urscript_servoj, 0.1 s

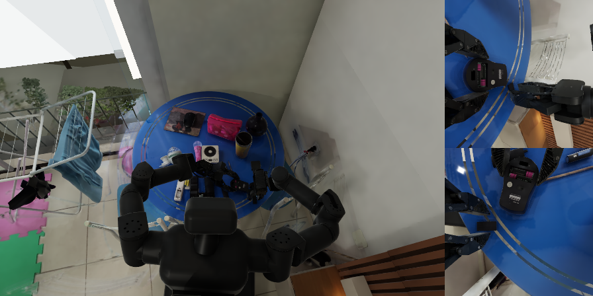R joints -53 -53 72 -102 -139 50 -71, 359 -204 30, 1 0 -100, 16 -99 0, 36. L joints -63 23 -100 -67 44 -7 -40, 421 -101 31, -13 -83 -54, -99 17 -2, 66. Camera -129 -42 1389, 49 2 -87, 9 -100 2
servoj([-0.9284, -0.9284, 1.2580, -1.7739, -2.4265, 0.8661, -1.2354]) # right
rq_move(169) # right
servoj([-1.1078, 0.4057, -1.7483, -1.1646, 0.7680, -0.1219, -0.6935]) # left
rq_move(99) # left

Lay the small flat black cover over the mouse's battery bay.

servoj([-0.9113, -0.9121, 1.2679, -1.7472, -2.3851, 0.8718, -1.2042]) # right
rq_move(171) # right
rq_move(133) # left
